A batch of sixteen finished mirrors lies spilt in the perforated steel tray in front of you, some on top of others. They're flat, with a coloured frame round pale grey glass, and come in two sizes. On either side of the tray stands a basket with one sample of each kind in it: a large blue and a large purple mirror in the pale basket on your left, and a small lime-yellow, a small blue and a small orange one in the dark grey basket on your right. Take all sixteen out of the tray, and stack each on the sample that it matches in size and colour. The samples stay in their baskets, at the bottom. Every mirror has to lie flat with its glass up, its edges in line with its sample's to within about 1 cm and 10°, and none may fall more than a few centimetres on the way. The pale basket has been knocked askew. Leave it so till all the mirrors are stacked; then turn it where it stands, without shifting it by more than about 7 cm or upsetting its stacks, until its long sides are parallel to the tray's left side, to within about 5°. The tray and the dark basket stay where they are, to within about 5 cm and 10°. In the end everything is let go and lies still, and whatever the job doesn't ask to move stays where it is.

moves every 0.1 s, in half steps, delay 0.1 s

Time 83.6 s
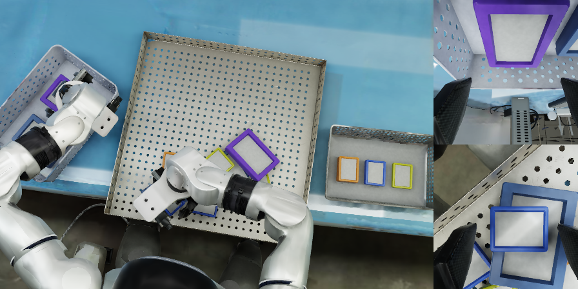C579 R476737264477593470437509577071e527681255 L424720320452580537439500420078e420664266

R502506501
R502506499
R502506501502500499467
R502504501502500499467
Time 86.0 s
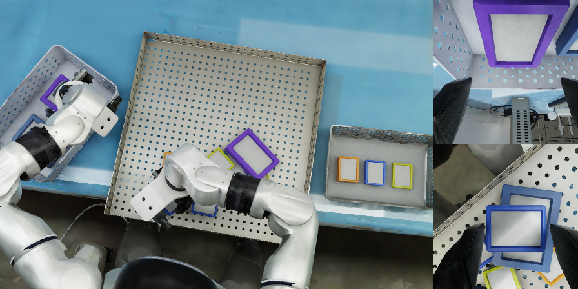C579 R476729265476593472437507577057e529677256 L424720320452580537439500420078e420664266

hold
R510500516502514501490 L506500498498506499500
R521500532502528501490 L512500497496512499500
R530502544503540505490 L517498493495518497500
R533502545503544505490 L521498494495522497500
R538502548503546505490 L523498492495522497500
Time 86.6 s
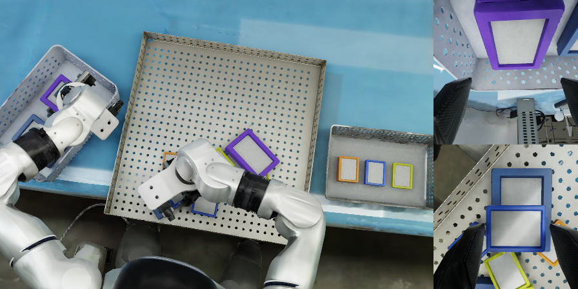C579 R481729271470593479454505589057e532677254 L426719319456581538433499426078e420663266

R535500546503546505490 L525498493495524497500
R538502548504546507490 L523498492495524497500
R540502549506546507490 L523498492493524498500
R542500549506546507490 L525498491493524498500
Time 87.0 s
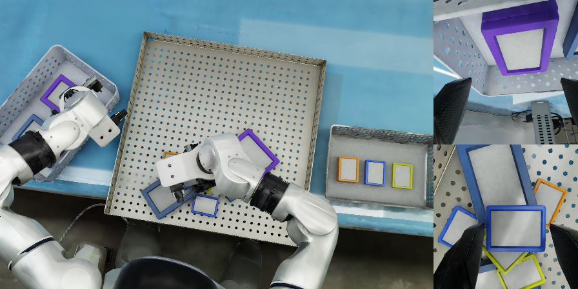C579 R487730279462592490480502598057e537678252 L430719317463583541423497436078e418662265

R542498549505548505490 L525496491493524498500
R544498548505548505490 L526498489496522499500
R546500548505548505490 L525498487496522499500
R550500547508546506490 L527500486494524500500
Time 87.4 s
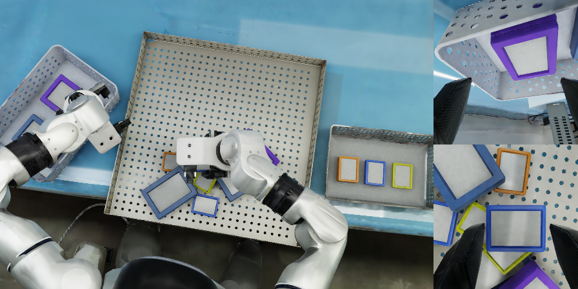C579 R495729287458591504508499600057e541680249 L435719315469585543415496447078e418661264

R550498547508546506490 L525498487494524500500
R552498546507548504490 L527500484494524500500
R551498544505548505490 L526502483494524500500
R555498541505548505490 L526502483494524500500
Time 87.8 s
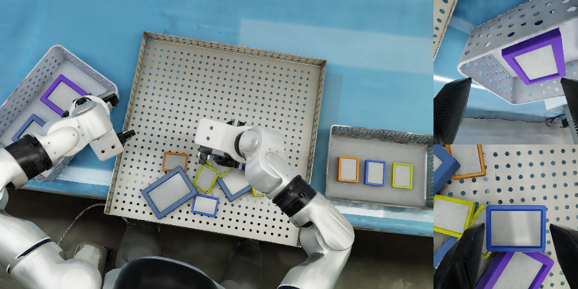C579 R503729295458589519536496593057e543682247 L440719312476587543409495459078e417660263

R557498541507548504490 L526502483494522500500
R557496541507548504490 L526504483494522500500
R556496539507548504490 L526504481494524500500
R557498536507546504490 L528504480494524502500
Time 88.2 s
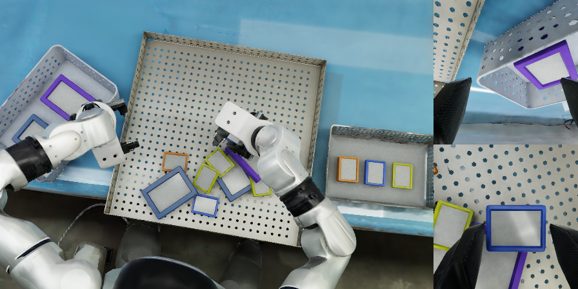C579 R512729302463586534561495579057e543684245 L445719309482588543404494472078e417659263

R557498534508546506490 L527506478492524502500
R556496532507546504490 L527508478492524502505
R556496531507546504490 L525508479492524502505
R557496528507546504490 L525510477492524502500
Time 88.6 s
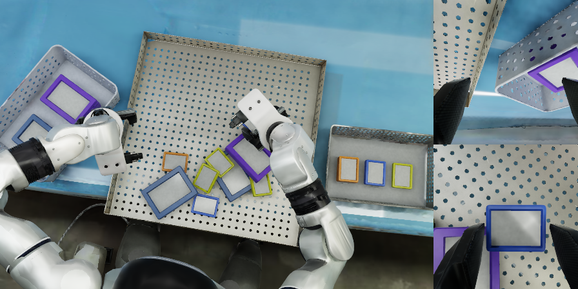C579 R521728308471583547581495559057e543686245 L449720306487590542401492486082e418659264

R561496525507548504490 L525510477492524500500
R560494523507546504490 L524512475492524500500
R560494521507546504490 L524512475492524502500
R561494519507546502490 L524512475492524502500
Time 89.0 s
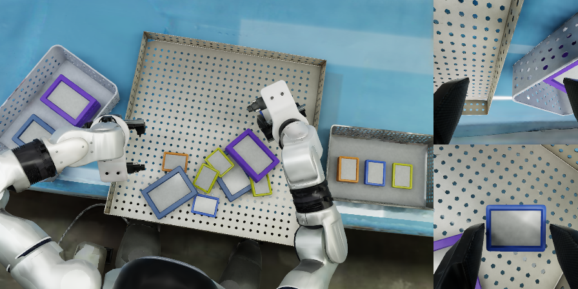C579 R531727312483580557594497533057e541688244 L454721302492591540400492500082e418659264

R560494517507546502490 L522512475494524502500
R561492513507546502490 L522512475494524502500
R561492511505546503490 L522512475494524502500
R560490507505546503490 L522514473492524502500
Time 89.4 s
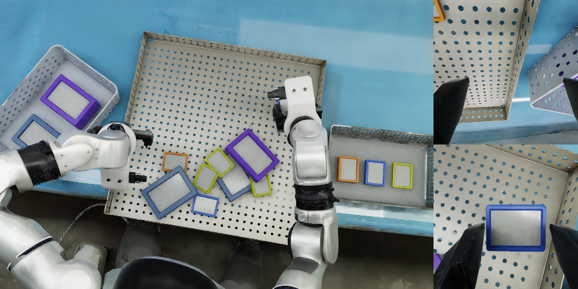C579 R540726315496577563600501506057e539690245 L458722298497592538401491514082e419660265

R559488505504546501490 L520514474492524502500
R561482502506546500490 L520514474492524502500
R562482500504546501490 L519514472492524502500
R561480496504546501490 L519514472494524502500
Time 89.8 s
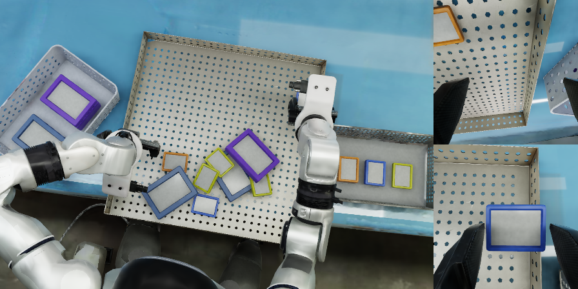C579 R549725315511576564597505477057e536690247 L462724294502594535404491528082e420660266

R559480495502546499490 L519514472494524502500
R557482489502546499490 L519512472494524502500
R556482485500546500490 L519514470492524502500
R556482479500546500490 L519514470492524502500
